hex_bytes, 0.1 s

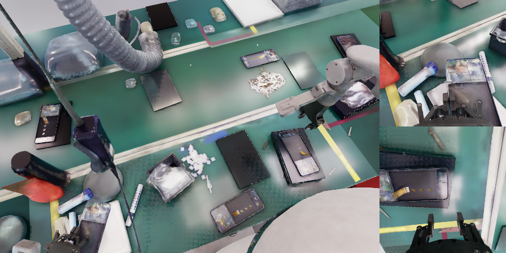R 392 671 375, 4 100 1, -28 0 96, 38. L -316 691 35, 15 53 84, 99 -3 -16, 2. Camera 789, 0 89 47, 100 0 0

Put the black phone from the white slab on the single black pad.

80080080080080080070A8B382875D7C88367F4FFF
